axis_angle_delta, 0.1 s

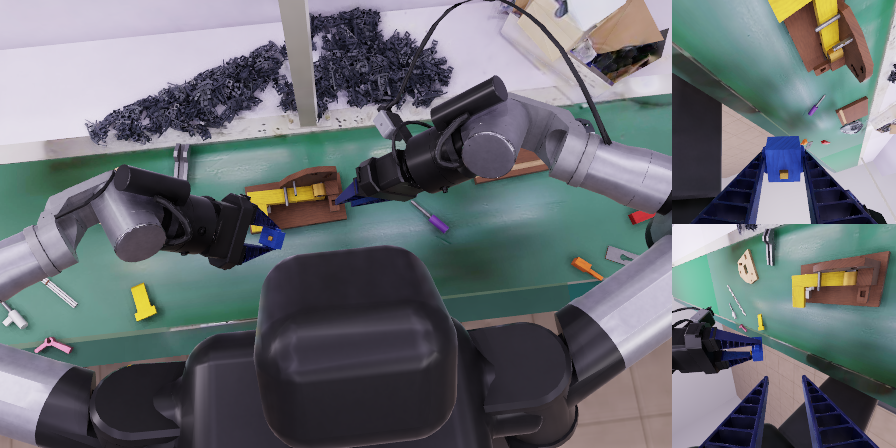R 290 -54 298, 0 70 -71, 1 -71 -70, 36. L 255 85 239, -2 -56 -83, 89 -38 24, 37. Camera 82 -11 1159, 20 -2 -98, -11 -99 0

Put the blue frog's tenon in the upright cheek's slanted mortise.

left position: 2.3 -4.2 0.0; rotation: -0.36 0.56 0.75 17.2; gripper: 0.0
